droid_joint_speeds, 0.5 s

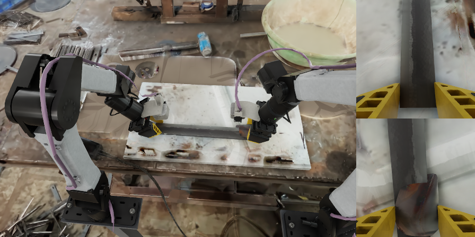R joints 24 97 53 -36 -17 -62, 267 -118 40, 5 35 -94, 100 -5 3, 45. L joints -4 99 48 -36 38 86, 268 171 31, 0 -62 -79, -100 1 -1, 37. Camera -163 18 703, 57 11 -82, 10 -99 -7

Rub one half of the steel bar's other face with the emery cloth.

[0.10, 0.05, 0.08, 0.08, -0.09, 0.09, 1.00, 0.00, 0.00, 0.00, 0.00, 0.00, 0.00, 1.00]
